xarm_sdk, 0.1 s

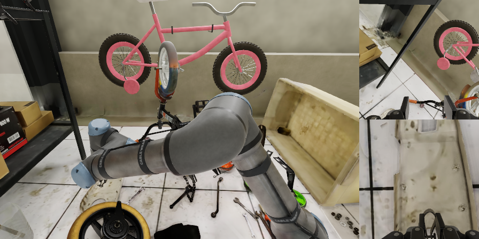R 547 228 83, 17 16 -97, -24 -95 -20, 17. L 444 283 736, 84 4 -55, 38 -76 52, 48. Camera -127 -11 705, 88 -15 -45, -17 -99 0
right.set_servo_cartesian([546.9, 227.7, 82.9, -168.6, -7.0, -15.6])
right.set_gripper_position(169)
left.set_servo_cartesian([444.2, 282.8, 736.3, 136.2, -40.9, 58.3])
left.set_gripper_position(468)

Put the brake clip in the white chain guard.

right.set_servo_cartesian([553.5, 246.3, 58.9, -168.4, -7.6, -12.6])
right.set_gripper_position(0)
